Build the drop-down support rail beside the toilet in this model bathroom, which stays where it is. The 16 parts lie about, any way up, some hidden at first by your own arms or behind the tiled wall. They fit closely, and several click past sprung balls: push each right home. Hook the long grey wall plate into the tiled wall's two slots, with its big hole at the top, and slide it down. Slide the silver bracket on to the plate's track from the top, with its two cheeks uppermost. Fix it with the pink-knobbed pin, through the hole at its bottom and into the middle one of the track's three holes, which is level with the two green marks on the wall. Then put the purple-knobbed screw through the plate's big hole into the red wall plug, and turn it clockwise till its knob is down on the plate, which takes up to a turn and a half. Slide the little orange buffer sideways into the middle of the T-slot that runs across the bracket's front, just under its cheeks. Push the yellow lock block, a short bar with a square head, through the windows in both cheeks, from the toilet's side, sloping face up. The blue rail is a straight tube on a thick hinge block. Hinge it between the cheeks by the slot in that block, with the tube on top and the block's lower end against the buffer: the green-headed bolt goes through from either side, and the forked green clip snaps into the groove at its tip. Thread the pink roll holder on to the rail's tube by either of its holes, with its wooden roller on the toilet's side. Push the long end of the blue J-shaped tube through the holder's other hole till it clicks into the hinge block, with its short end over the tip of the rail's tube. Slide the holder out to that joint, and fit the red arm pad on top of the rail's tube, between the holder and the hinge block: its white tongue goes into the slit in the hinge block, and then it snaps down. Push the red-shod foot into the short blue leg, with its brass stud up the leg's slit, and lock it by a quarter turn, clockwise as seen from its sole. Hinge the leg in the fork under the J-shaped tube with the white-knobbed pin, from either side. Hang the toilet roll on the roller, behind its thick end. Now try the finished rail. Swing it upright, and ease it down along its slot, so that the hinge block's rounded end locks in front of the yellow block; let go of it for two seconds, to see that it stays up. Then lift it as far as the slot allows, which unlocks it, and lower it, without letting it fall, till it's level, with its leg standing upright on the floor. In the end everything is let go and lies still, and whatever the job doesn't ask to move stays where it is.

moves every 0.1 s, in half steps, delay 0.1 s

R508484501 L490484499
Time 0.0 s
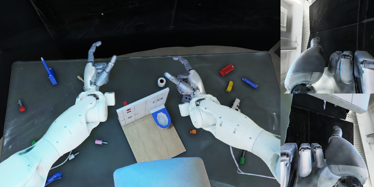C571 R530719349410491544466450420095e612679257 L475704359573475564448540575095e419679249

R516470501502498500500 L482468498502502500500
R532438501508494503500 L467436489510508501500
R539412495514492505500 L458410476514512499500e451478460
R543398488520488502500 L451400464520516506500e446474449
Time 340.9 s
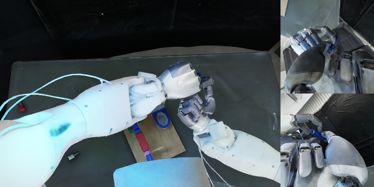C571 R547677321510420560599500483014e626678241 L547675318549575544570436531013e449607259

R500500500500500500489
hold
hold
hold
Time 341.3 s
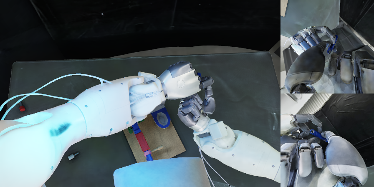C571 R547677321510420560599500484014e626678241 L547675318549575544570436531013e449607259

hold
L500500500500500500519
L500500500500500500519
L500500500500500500515
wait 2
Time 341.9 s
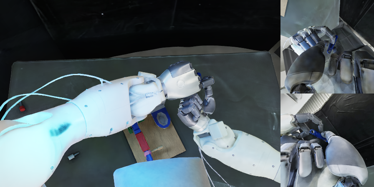C571 R547677321510420560599500484014e626678241 L547675318549575544570436531027e449607259

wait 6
L494494495
L491486491
L483476486
L477468482
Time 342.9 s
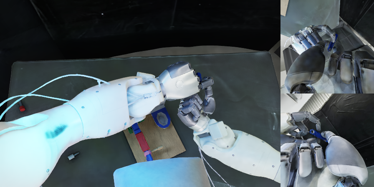C571 R547677321510420560599500484014e626678241 L545673316550575544570436531027e448606258

L485478489
L496494498
hold
hold
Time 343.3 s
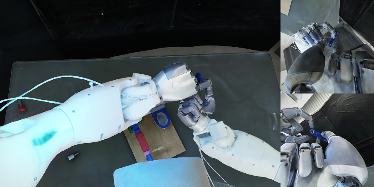C571 R547677321510420560599500484014e626678241 L543669314549575544570436531027e444603254

hold
L494484497498496498500
L489466493496492498500
L472446496485476489500
L460434500474462480500
L453450510468454477500
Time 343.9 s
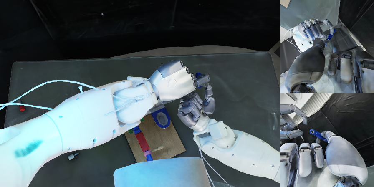C571 R547677321510420560599500484014e626678241 L539661313548576543561435545027e439601250

L449470514466452475500e442518479
L446490515464454475500e443528487
L442502517462454475500
L438514517464454477500
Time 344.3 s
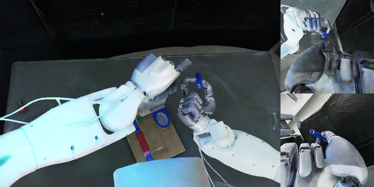C571 R547677321510420560599500484014e626678241 L528655317548578540527444578027e428603245

L436522518464454477500
L434530518464452477500
L428536520464450477500
L424544519466450475500
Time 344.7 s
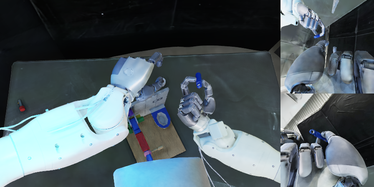C571 R547677321510420560599500484014e626678241 L514661321548580535487467593027e422606243

L420548519468450475500e509476485
L414550521470448479500e520466484
L410552520472448481500
L402560518474446482505
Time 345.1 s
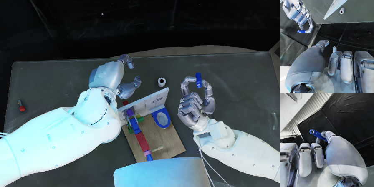C571 R547677321510420560599500484014e626678241 L496671325549580534448495585027e422604241

L398564517474444482505
L394564515477446482500
L392566513479448484500
L391568508481448488500e501510512
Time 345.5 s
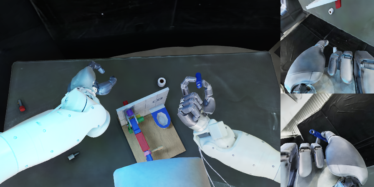C571 R547677321510420560599500484014e626678241 L473685329545580539419518556031e422605241

L393568507483450490500e501512514
L393566503487454493500
L392568499487456493500
L390570494488458495500
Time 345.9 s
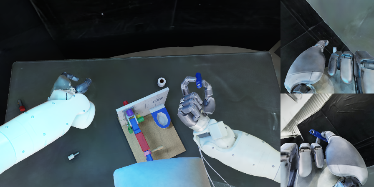C571 R547677321510420560599500484014e626678241 L450699330536582544407530521031e421609244

L390570492490458497500e502520520
L391570488490460499500e508518523
L393566487492466501500
L393568481492468501500
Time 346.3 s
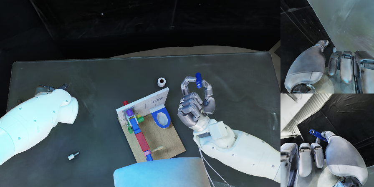C571 R547677321510420560599500484014e626678241 L426714329524585547406532490031e419615248

L393568479492468503500e498536520
L394568477493470505500e504534524
L396566475493474505500
L396570471493478505500
